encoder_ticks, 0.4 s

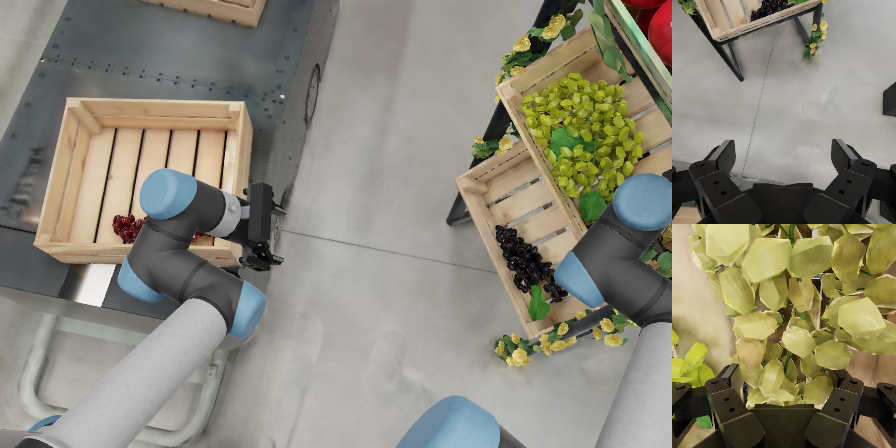R joints -209 -76 100 -141 -103 26, 617 -497 860, 28 -40 -87, -84 -53 -3, 71. L joints -197 -88 123 -145 -114 59, 494 133 796, 17 -48 -86, -98 -19 -9, 85. Camera 168 -42 1788, 35 7 -93, 20 -98 0
-325,1185,3187,441,881,2347,71,-195,1051,3452,394,754,2723,85

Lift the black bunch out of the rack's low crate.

-313,1151,3185,480,876,2357,81,-195,1051,3452,394,754,2723,85
